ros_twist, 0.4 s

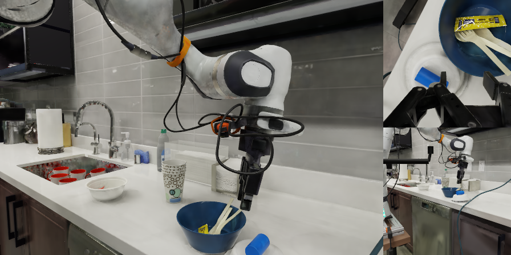R 551 -184 128, -15 10 -98, 80 60 -7, 55. Camera 107 -428 344, 73 67 -9, 68 -74 0

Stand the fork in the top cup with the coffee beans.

twist: {linear: {x: 0.040, y: 0.056, z: -0.003}, angular: {x: 0.20, y: 0.17, z: 0.82}}
gripper: {position: 0.040}
